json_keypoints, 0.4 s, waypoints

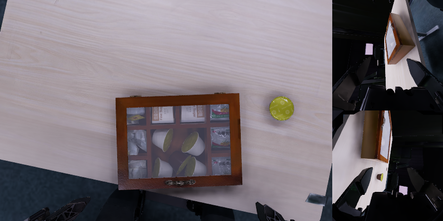R 149 -169 110, 67 71 -23, 18 14 97, 79. L 72 171 107, 69 -69 -20, -19 10 -98, 81. Camera 279 60 738, 1 0 -100, 25 -97 0
{"right": {"points": [68.7, -254.1, 137.1, 140.2, -176.3, 61.7, 158.4, -162.6, 158.0]}, "left": {"points": [-11.8, 253.6, 131.2, 62.0, 175.6, 57.6, 81.1, 166.0, 156.5]}}

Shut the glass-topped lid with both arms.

{"done": true}
